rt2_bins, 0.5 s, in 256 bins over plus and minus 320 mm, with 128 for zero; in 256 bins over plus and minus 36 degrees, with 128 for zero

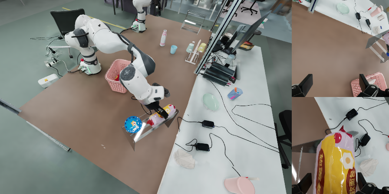R 826 -816 268, 52 18 -84, 81 -44 40, 88. L 431 9 458, 47 -50 -73, 1 -82 57, 88. Camera 838 -1155 884, -20 54 -82, 89 44 8

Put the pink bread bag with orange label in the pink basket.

0 125 131 128 132 135 129 0 128 128 128 128 128 128 1
